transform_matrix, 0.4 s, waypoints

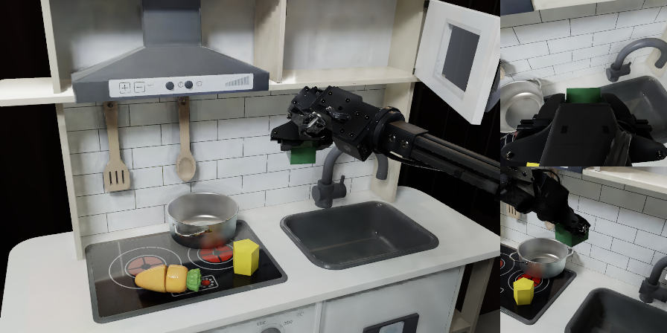R 327 0 193, 78 -30 -55, -35 -94 2, 36. Camera -201 334 410, 83 -40 -38, -42 -91 3
matrix: 0.519 -0.346 0.781 0.327 -0.170 -0.938 -0.302 0.000 0.837 0.024 -0.546 0.193; gripper: 0.036

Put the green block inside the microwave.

matrix: 0.397 -0.344 0.851 0.363 -0.139 -0.939 -0.315 -0.117 0.907 0.007 -0.420 0.300; gripper: 0.000
